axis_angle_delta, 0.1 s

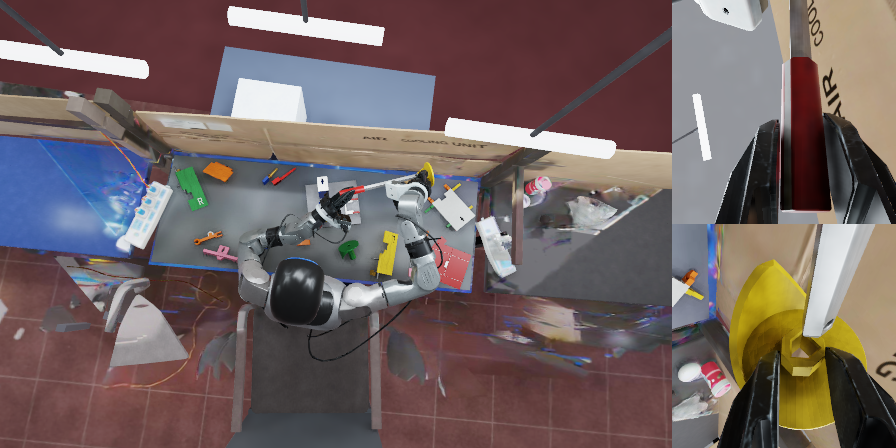R 384 -283 249, 69 -30 -65, 72 31 62, 21. L 313 -78 244, 67 -66 34, 63 26 -74, 19. Camera 55 -72 1270, 15 2 -99, 15 -99 0

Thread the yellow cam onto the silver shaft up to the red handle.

right position: 0.2 -0.4 0.6; rotation: -0.16 -0.77 -0.62 1.3; gripper: 0.0
left position: -0.3 0.0 0.3; rotation: -0.69 -0.72 -0.11 0.7; gripper: 0.0
